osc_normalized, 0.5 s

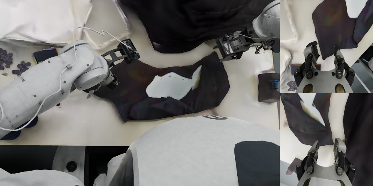R 409 -337 75, -19 32 -93, 95 31 -9, 49. L 305 83 75, 13 -42 -90, -88 -47 10, 49. Camera 110 203 858, 17 -26 -95, -3 -96 26

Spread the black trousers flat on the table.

[0.000, 0.000, 0.000, 0.000, 0.000, 0.000, 0.17, -0.031, 0.117, 0.003, 0.037, 0.004, 0.073, 0.17]
